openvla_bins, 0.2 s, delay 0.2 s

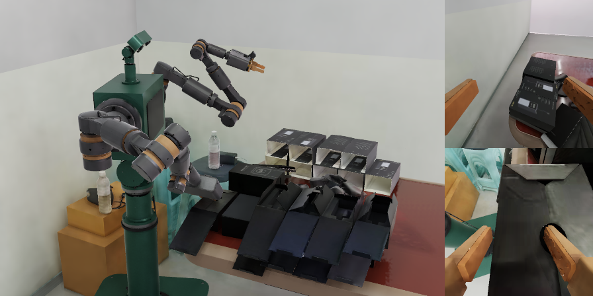R -51 170 1791, 24 43 87, 92 17 -34, 44. L 167 -338 2189, 93 37 2, -12 35 -93, 72. Camera 855, 0 -94 -34

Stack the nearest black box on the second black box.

128 128 128 128 128 128 94 128 128 128 128 128 128 252
